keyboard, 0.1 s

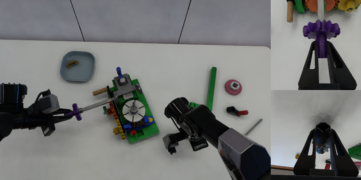R 211 866 176, 26 96 7, -31 2 95, 21. L -214 756 223, 73 63 27, 35 0 -94, 16. Camera 894, 0 93 38, 100 0 0

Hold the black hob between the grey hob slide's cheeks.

R> a2 r14 w1 i1 e2 j1 x21 L> x16
